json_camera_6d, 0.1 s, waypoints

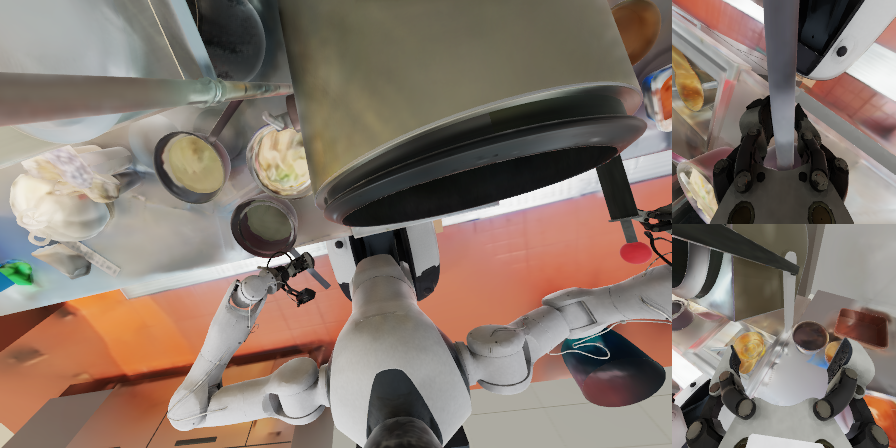R 574 -85 526, -67 -75 1, 70 -63 -34, 121. L -99 131 1032, 64 -27 72, -57 46 68, 24. Camera 956, -7 42 -90
{"right": {"position": [0.574, -0.085, 0.526], "rotation": [-0.257, 0.219, -0.941, 0.699, -0.630, -0.338], "gripper": 0.121}, "left": {"position": [-0.099, 0.131, 1.032], "rotation": [0.519, 0.843, -0.140, -0.571, 0.464, 0.677], "gripper": 0.024}}

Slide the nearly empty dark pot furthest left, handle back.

{"right": {"position": [0.574, -0.085, 0.526], "rotation": [-0.257, 0.219, -0.941, 0.699, -0.630, -0.338], "gripper": 0.121}, "left": {"position": [-0.121, 0.125, 1.027], "rotation": [0.610, 0.772, -0.180, -0.470, 0.535, 0.702], "gripper": 0.000}}
